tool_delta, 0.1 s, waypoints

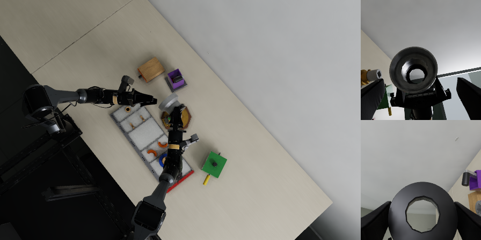R -8 1140 264, 7 -5 100, 1 100 5, 80. L -111 1128 312, 100 -6 -8, -7 -98 -16, 99. Camera 1387, 0 98 20, 100 0 0

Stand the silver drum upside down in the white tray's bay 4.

R500487500505500502490 L500500500501500501501
